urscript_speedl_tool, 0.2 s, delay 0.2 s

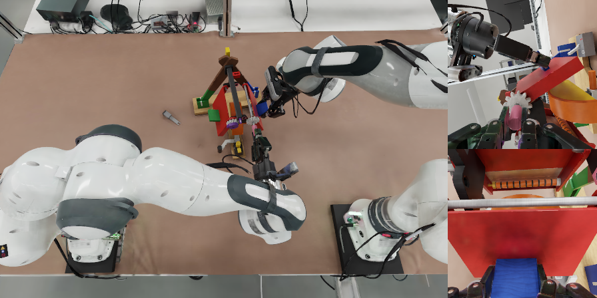R 143 771 457, -50 86 -8, -17 -1 98, 51. L 105 707 323, -13 0 99, -17 98 -3, 16. Camera 934, -1 94 35, 100 1 0

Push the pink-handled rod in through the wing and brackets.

speedl(in_tool([0.002, 0.000, 0.000, 0.00, 0.00, 0.00]), a=5) # right
rq_move(223) # right
speedl(in_tool([0.001, 0.003, -0.036, 0.00, 0.00, 0.00]), a=5) # left
rq_move(255) # left
